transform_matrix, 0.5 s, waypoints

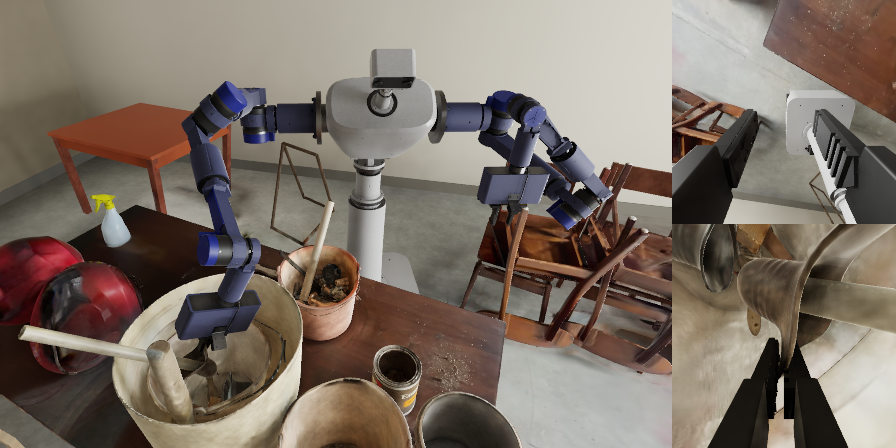R 788 -442 192, 5 -47 -88, 50 -75 43, 3. L 500 299 316, 0 0 -100, 0 -100 0, 35. Base. Camera 1304 -164 862, -83 2 -56, 2 100 0
right matrix: 0.865 0.501 0.045 0.788 0.461 -0.753 -0.469 -0.442 -0.201 0.427 -0.882 0.192; gripper: 0.003
left matrix: 1.000 -0.005 -0.002 0.500 -0.005 -1.000 0.001 0.299 -0.002 -0.001 -1.000 0.316; gripper: 0.035
base: 0.000 0.000 0.000

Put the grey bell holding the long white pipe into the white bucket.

right matrix: 0.865 0.500 0.046 0.788 0.461 -0.753 -0.469 -0.442 -0.200 0.427 -0.882 0.167; gripper: 0.000
left matrix: 1.000 -0.005 -0.002 0.499 -0.005 -1.000 0.001 0.299 -0.002 -0.001 -1.000 0.316; gripper: 0.034
